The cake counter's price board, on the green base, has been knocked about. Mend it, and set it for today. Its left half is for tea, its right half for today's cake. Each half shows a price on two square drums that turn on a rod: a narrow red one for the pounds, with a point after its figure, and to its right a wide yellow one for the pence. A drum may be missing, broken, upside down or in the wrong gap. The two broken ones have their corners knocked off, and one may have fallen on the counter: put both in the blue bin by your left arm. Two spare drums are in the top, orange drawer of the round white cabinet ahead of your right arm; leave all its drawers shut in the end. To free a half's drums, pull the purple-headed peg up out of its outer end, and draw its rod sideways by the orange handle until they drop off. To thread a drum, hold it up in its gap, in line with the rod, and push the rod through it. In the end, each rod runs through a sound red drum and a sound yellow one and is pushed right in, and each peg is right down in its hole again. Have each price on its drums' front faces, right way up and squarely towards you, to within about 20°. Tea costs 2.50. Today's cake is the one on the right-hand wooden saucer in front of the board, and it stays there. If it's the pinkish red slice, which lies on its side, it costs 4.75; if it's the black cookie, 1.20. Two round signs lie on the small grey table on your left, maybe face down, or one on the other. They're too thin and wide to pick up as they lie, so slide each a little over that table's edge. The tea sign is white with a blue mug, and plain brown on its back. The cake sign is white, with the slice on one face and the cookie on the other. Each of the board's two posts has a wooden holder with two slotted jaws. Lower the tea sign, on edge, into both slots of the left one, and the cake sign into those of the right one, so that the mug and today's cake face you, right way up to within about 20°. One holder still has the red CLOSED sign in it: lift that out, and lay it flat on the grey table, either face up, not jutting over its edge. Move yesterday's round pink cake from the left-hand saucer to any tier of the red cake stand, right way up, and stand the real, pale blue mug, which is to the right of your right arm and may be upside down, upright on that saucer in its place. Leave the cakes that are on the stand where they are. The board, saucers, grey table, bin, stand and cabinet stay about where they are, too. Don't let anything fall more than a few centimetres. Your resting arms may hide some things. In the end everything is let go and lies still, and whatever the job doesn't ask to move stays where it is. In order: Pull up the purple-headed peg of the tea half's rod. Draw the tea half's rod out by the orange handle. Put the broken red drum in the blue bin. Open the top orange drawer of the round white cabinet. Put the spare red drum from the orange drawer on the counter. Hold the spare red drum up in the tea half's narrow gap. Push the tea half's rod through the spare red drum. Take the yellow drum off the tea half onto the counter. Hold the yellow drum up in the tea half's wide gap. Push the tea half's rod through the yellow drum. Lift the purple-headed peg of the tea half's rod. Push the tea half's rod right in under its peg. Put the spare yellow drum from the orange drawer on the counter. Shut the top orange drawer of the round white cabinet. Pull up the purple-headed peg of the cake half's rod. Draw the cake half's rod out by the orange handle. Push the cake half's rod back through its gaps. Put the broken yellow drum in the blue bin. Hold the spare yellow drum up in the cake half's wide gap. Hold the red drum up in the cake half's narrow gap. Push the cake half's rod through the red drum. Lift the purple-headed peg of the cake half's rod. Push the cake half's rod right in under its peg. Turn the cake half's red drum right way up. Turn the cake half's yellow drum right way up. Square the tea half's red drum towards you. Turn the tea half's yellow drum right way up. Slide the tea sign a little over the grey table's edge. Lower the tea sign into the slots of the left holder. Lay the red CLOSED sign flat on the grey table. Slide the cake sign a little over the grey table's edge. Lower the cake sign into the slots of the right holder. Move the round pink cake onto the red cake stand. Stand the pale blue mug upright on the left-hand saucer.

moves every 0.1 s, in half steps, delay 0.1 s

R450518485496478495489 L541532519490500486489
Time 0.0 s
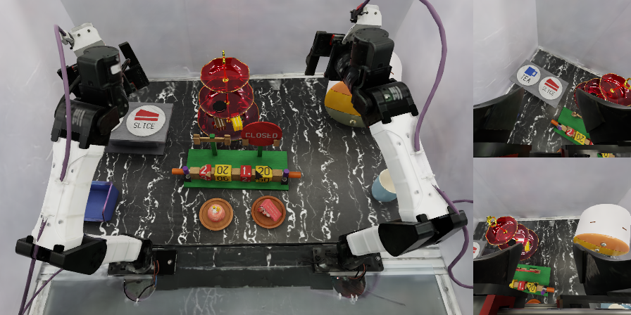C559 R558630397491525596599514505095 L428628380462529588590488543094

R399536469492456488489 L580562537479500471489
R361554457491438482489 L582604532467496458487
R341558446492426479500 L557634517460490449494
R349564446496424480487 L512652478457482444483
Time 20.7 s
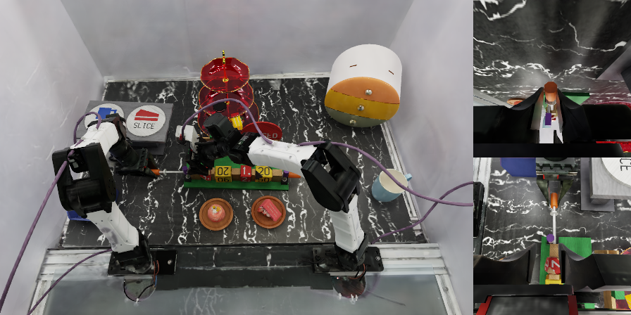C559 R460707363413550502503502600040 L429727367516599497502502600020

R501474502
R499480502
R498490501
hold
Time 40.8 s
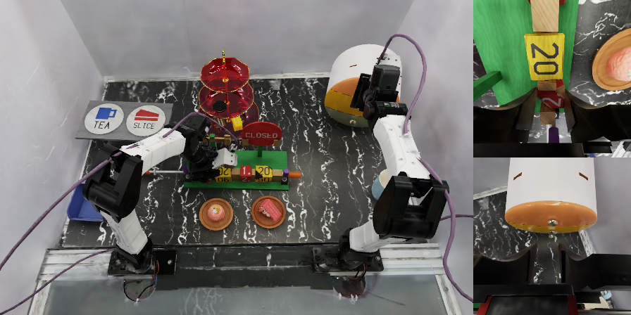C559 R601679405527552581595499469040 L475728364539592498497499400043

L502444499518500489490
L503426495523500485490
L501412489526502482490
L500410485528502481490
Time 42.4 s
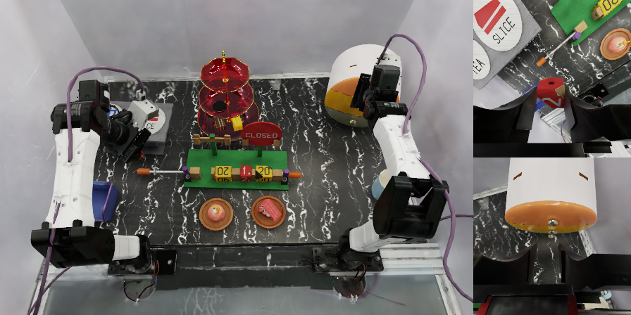C559 R601679405527552581595499469040 L423675355520590538581506442042

L372524462491446490490
L382546474493454492490
L396582484495466491490
L402612491497474490490
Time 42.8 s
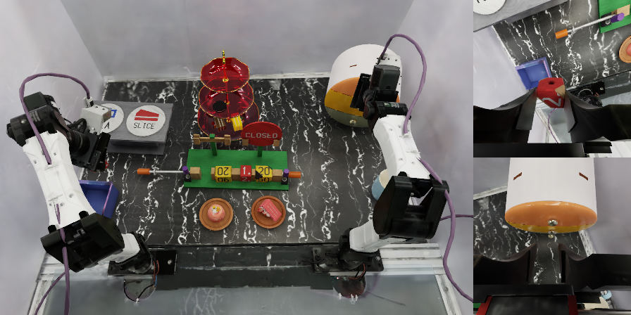C559 R601679405527552581595499469040 L402680347509593537596502472042

L404630501503484495490
L403632509510490499490
L421622521515498502490
L437612527518502503490
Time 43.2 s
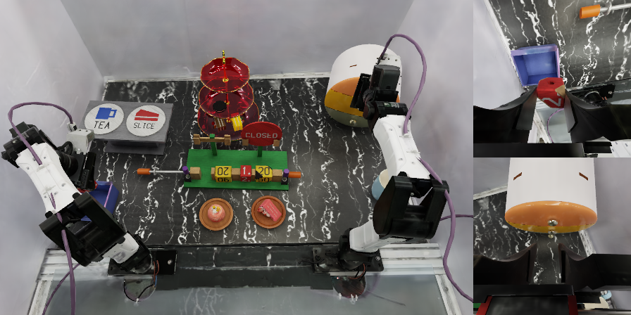C559 R601679405527552581595499469040 L389701341508595531599496485042

L462572534520506503490
L478538533520508503490
L487512533519506501490
L495506526516506499490
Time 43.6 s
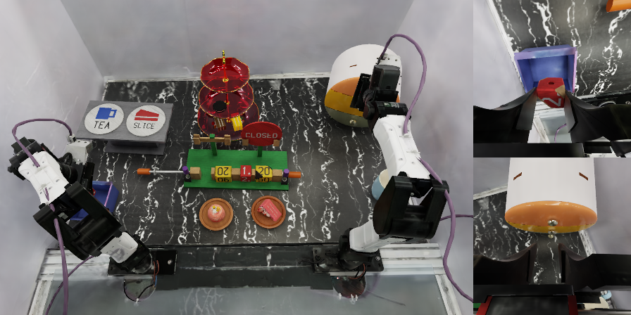C559 R601679405527552581595499469040 L384709343506594533599500484042

L502508520513504496490
L505508517511504495490
L506508515509504495490
L505506511507502496490
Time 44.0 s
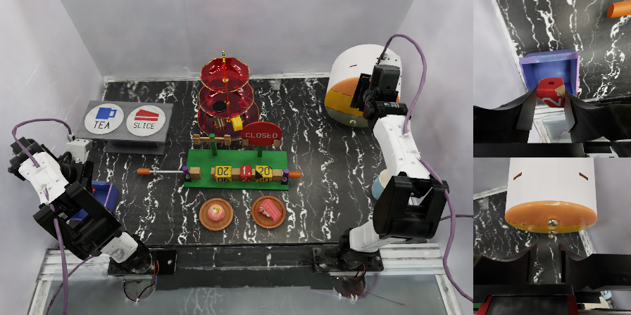C559 R601679405527552581595499469040 L384709344506593537598500482042

L504504505
hold
hold
hold
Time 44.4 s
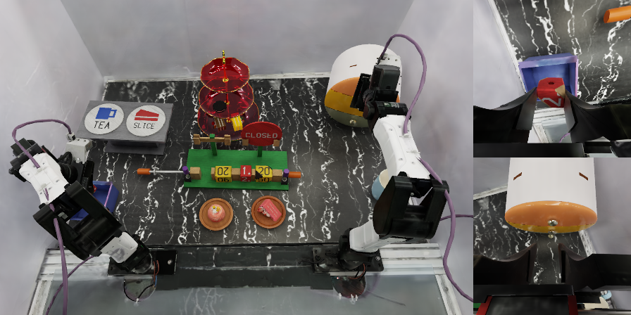C559 R601679405527552581595499469040 L384709345508592539598500482042

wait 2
L498514501498486499490
L496528501498474499490
L496550501498474499490
L492558502498478501490
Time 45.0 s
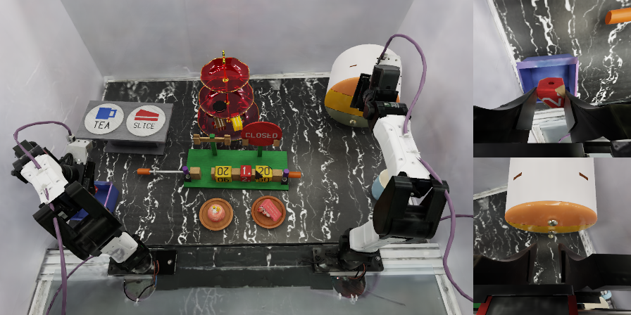C559 R601679405527552581595499469040 L385714345508592539599497487042

L489542505499484504490
L483536507500490506490
L484532509500492508490
L485534506498494509490
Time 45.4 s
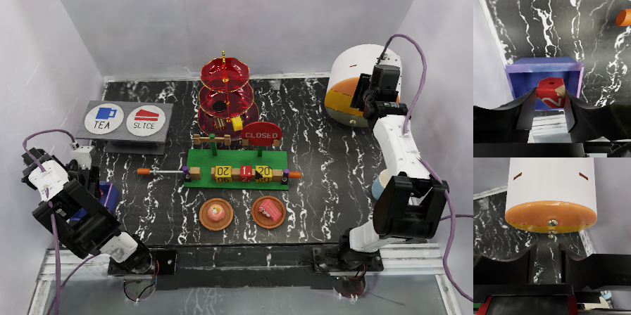C559 R601679405527552581595499469040 L385720345507591540600496491042

L488528503498494507490
L486522502498494507490
L486516502498494507490
L490518501497494505490
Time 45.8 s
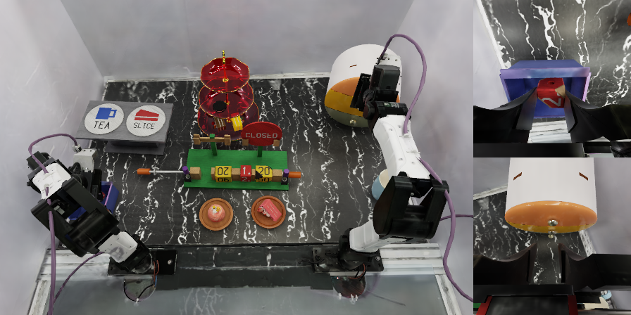C559 R601679405527552581595499469040 L385725346506591541600497492042

L492514500495494506490
L492514500495494506490
L492516500495494506490
L491518498495494506490
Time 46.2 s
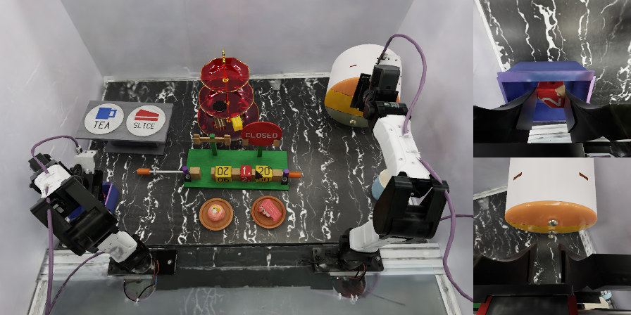C559 R601679405527552581595499469040 L385727346505591541600498492042

L493516498495494504490
L491510498495494504490
L491504498497496505490
L491502498497496505516
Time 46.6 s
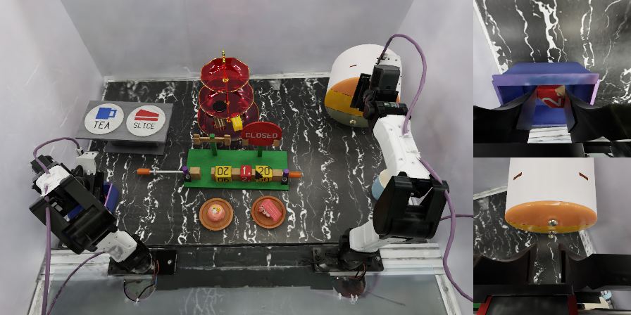C559 R601679405527552581595499469040 L385729346506591541600497492042

L493500498495496506516
L496500499495496506514
L495500497497496503500
L495500497
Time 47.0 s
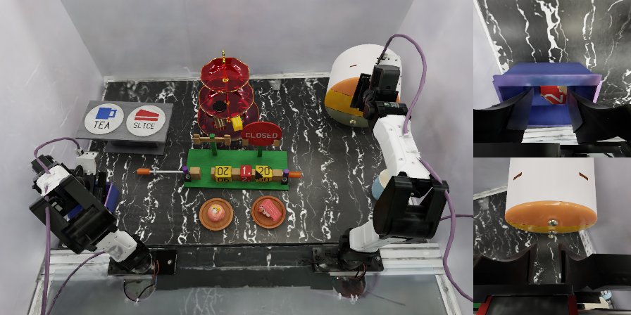C559 R601679405527552581595499469040 L384729346504592540600498493057

L498498499
hold
hold
hold
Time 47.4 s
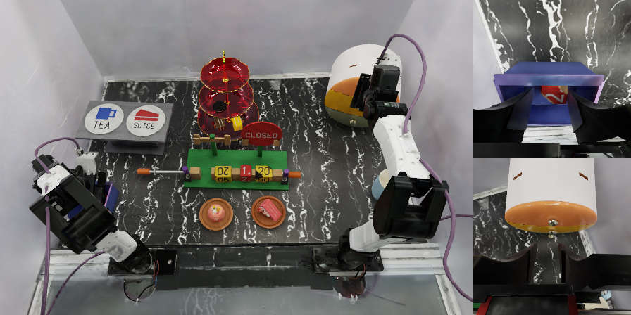C559 R601679405527552581595499469040 L384729345503592539600499494057

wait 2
L498474501
L498448501
L499420502
L499396502
L504384499
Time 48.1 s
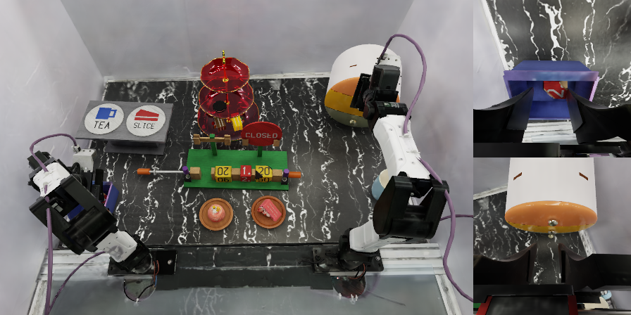C559 R601679405527552581595499469040 L382721347502592540600500494057

L510380491
L533402499487474483500
L554424505478448467500
L572452512471426456500
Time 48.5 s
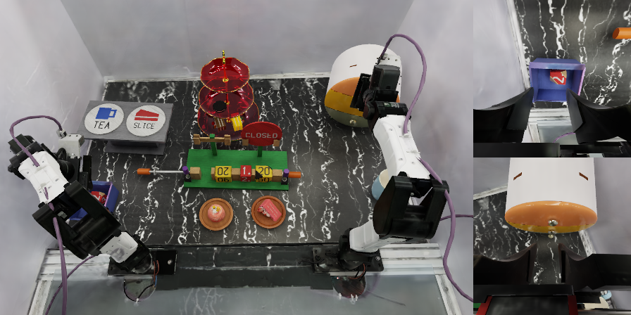C559 R601679405527552581595499469040 L383704349500592540600499502057

L577474513465412450500
L574492512461402451493
L571494517460396455493
L571500523460394462493
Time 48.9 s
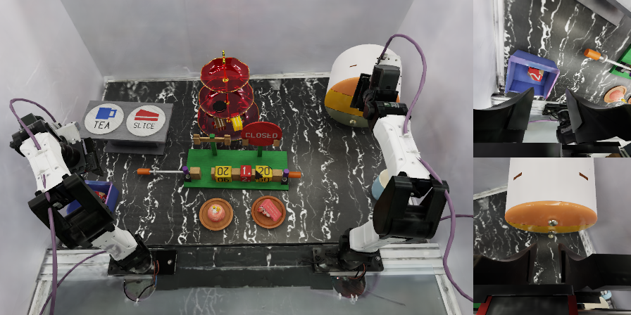C559 R601679405527552581595499469040 L393702354507596527589481541051

L570506527459392468500
L570514527459392474500
L567520530458392479500
L563528532459394487495
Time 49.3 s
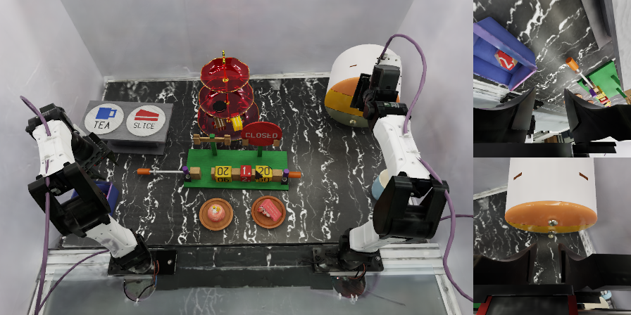C559 R601679405527552581595499469040 L404705360511598515557482580049

L560536535460396491495
L563560538465408495500
L566584539468420499500
L545572525477444500500
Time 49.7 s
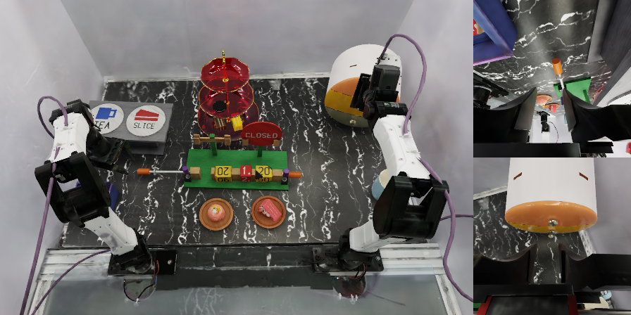C559 R601679405527552581595499469040 L416711366512599503519495598045

L518548513486464502500
L496518507495478504500
L489506499497486505500
L492506494495492504500
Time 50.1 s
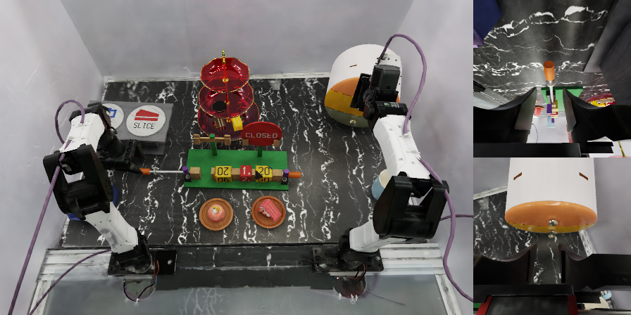C559 R601679405527552581595499469040 L420717369512599501506498600045

L493506490495494504500
L495504489494496502500
L495504489
L498502492
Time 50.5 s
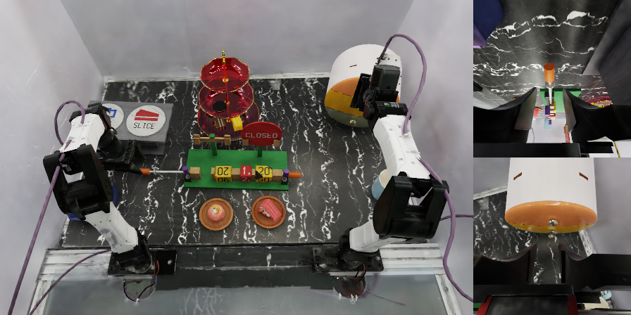C559 R601679405527552581595499469040 L419718369511599500503499600045

L500500494
L502500493
L503500495
L503500495
L503500495
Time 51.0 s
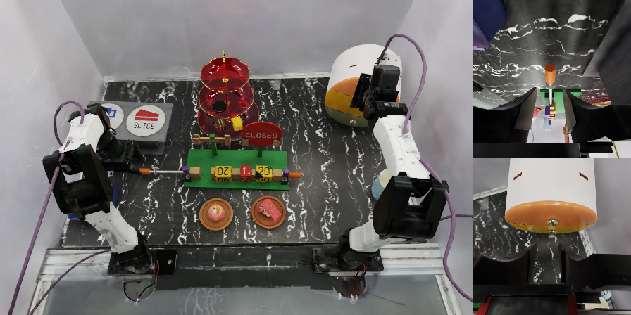C559 R601679405527552581595499469040 L418718369510599500503500600045

L503500497
hold
hold
hold
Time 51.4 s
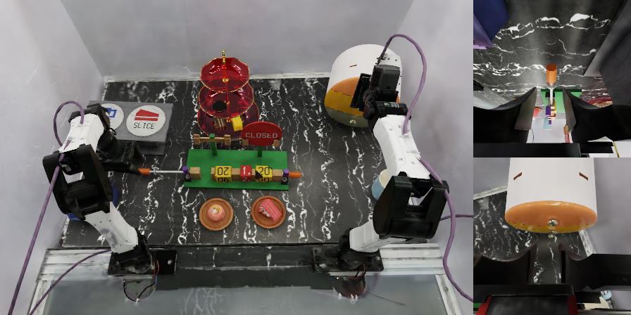C559 R601679405527552581595499469040 L419718368511599499503501600045

hold
R509512508487500504500
R515520515477500507500
R520528519471500508500
R516534506473502508500
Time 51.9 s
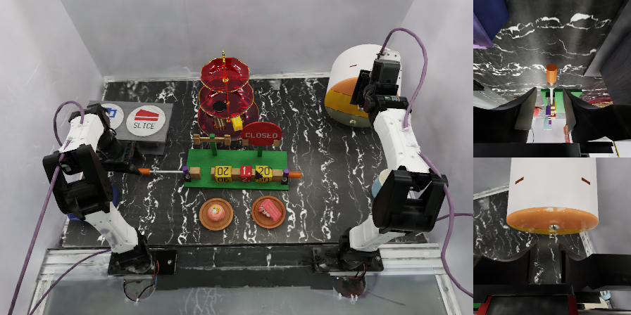C559 R601679409525556579595499470040 L419718368511599499503501600045

R517536495475502507500
R515528494479502506500
R516520499483502505500
R516520499483502505500
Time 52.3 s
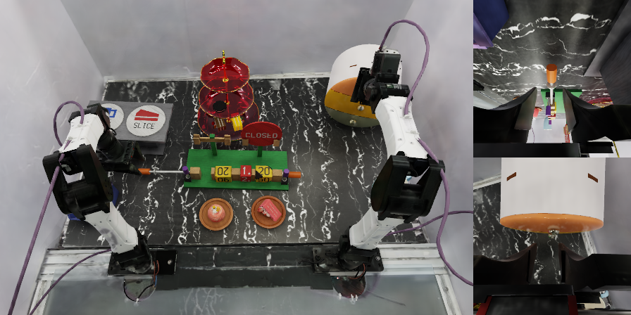C559 R602682411524564573595499470040 L419718368511599499503501600045

R516518499487502504500
R515516502490502503500
R515512502492502502500
R513508500
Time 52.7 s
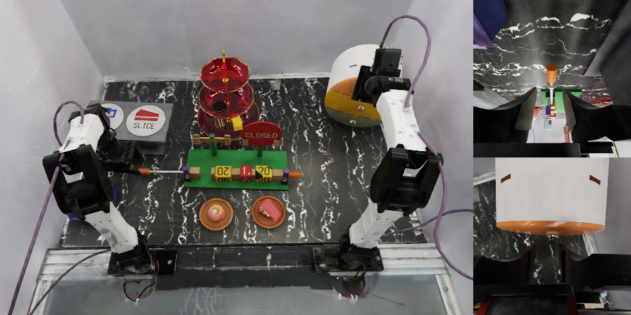C559 R603684412523568570595499470040 L419718368511599499503501600045

R512506497
R510506493
R510506493
R510506493
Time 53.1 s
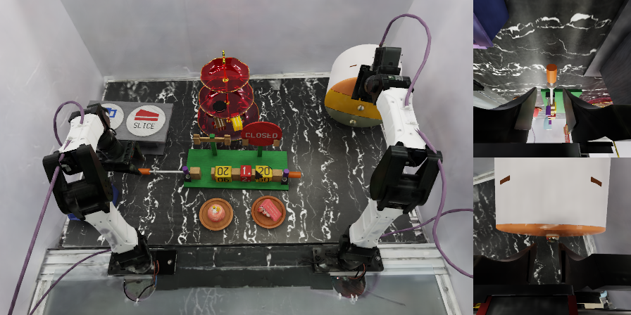C559 R603684412522568569595499470040 L419718368511599499503501600045

R511504495
R507504496
R504502499
hold
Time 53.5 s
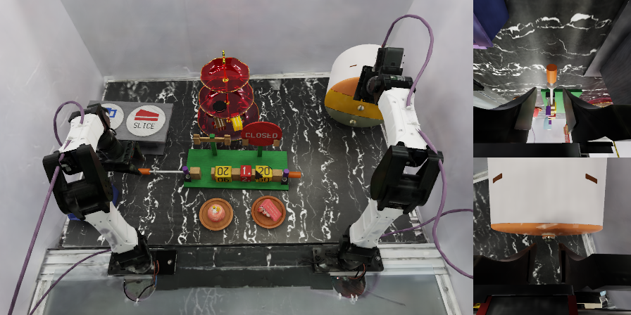C559 R605685411523569568595499469040 L419718368511599499503501600045

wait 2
R501500504
R502500506
R502500508
R502500508
R502500508
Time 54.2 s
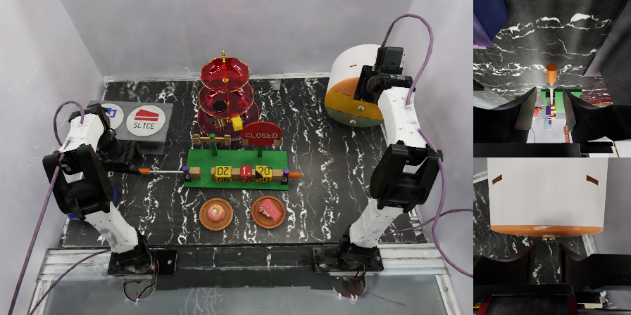C559 R605685412523569568595499469040 L419718368511599499503501600045

R502498508
R504500507
R504500507
R504500507
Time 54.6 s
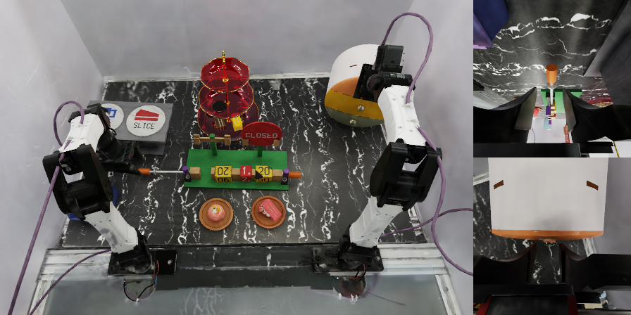C559 R605685414523569569595499469040 L419718368511599499503501600045

R504500507
R502500508
R502500508
R503500510
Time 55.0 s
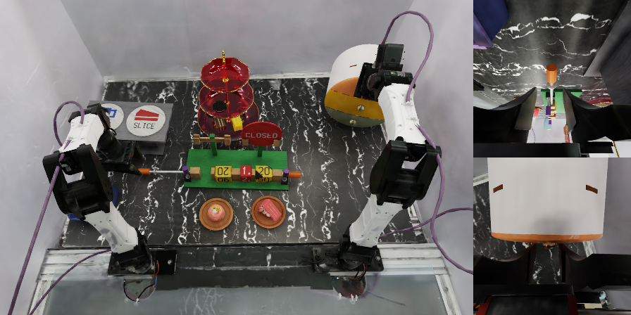C559 R606685415523570568595499469040 L419718368511599499503501600045

R503500512
R500500500500500500500
hold
hold
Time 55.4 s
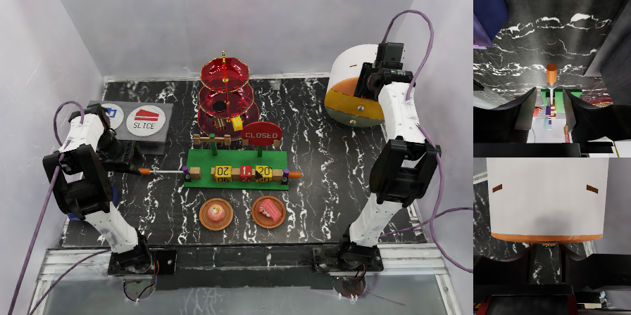C559 R606685415523570567595499469040 L419718368511599499503501600045

hold
R500500500500500500461
R500500500500500500460
R501500502500500500475
R498500501500500500481
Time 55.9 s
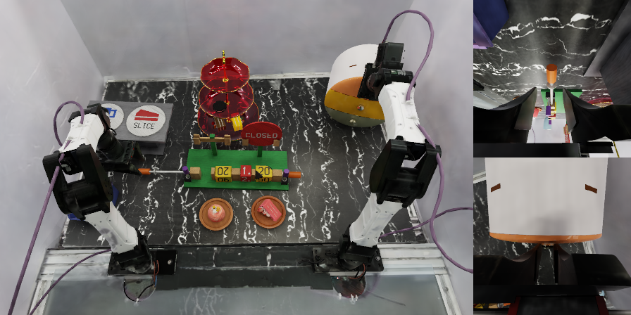C559 R606685414523571567595498469021 L419718368511599499503501600045

R499500502500500500481
R499500502500500500481
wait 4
R497500497
R495500491
R493500483
R491500476
R487500456
R482500437
R475500415
R471500408
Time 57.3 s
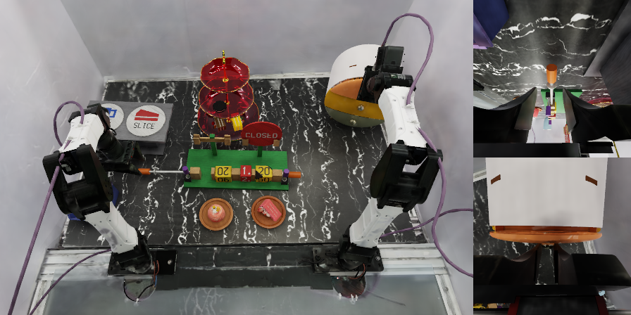C559 R604685409523570568595499469021 L419718368511599499503501600045

R471500406
R472500412
R477498429
R480498439
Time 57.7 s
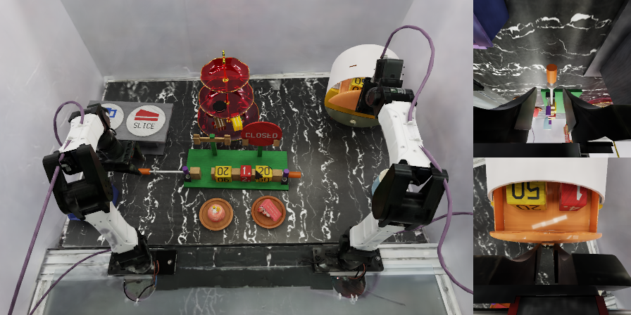C559 R601685400522570567595499470021 L419718368511599499503501600045

R482498445
R482498445
R483498449
R485498456
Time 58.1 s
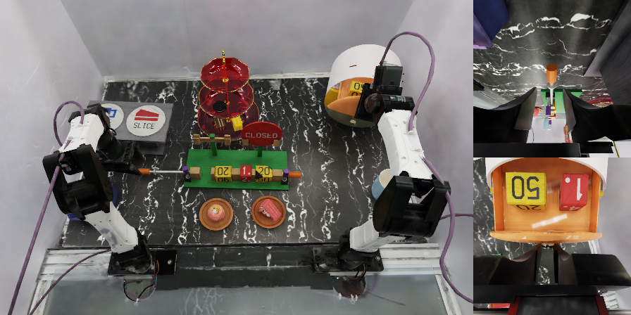C559 R599685394522570567595499470021 L419718368511599499503501600045

R486496458
R488496460
R488496458
R488496458
